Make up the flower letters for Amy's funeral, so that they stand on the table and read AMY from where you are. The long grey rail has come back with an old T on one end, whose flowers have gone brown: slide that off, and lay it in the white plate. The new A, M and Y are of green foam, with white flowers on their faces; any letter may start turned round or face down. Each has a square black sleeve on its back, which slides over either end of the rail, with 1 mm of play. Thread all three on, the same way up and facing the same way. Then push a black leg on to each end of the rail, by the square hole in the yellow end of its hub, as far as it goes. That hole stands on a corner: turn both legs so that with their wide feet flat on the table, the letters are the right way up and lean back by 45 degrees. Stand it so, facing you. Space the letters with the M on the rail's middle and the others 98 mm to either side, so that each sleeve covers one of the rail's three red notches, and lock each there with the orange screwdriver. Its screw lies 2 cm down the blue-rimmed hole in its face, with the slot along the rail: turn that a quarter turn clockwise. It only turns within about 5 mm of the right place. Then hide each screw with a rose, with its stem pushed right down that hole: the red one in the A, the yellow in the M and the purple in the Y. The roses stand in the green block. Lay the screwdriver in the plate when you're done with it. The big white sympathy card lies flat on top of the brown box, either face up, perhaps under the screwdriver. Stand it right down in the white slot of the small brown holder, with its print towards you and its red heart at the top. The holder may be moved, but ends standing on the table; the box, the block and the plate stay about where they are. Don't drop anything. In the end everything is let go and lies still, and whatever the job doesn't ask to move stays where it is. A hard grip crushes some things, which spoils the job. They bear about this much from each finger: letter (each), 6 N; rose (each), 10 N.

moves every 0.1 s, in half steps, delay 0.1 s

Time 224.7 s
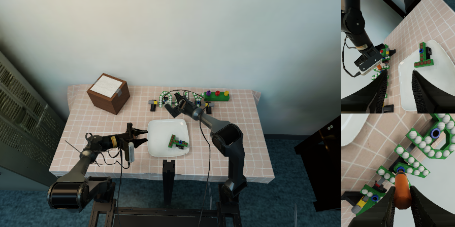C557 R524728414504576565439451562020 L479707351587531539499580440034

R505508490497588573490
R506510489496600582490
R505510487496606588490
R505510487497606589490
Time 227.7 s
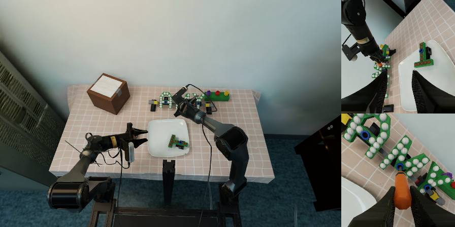C557 R525727404504576565574454550020 L479707351587531539499580440034

R499494490508500500490
R499492499507500502490
R496492504
R493494504
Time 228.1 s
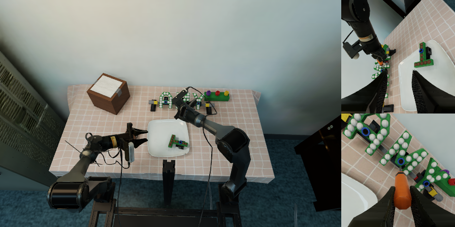C557 R526727403505574567574452548020 L479707351587531539499580440034

R493494504
R493494504
R493496504
R496496504
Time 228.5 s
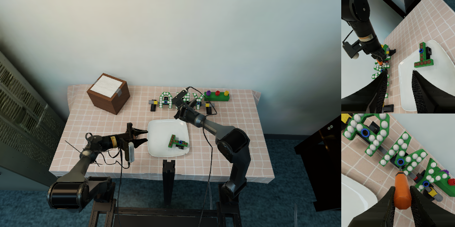C557 R526727403505574567574452548020 L479707351587531539499580440034

R496498504
hold
hold
hold
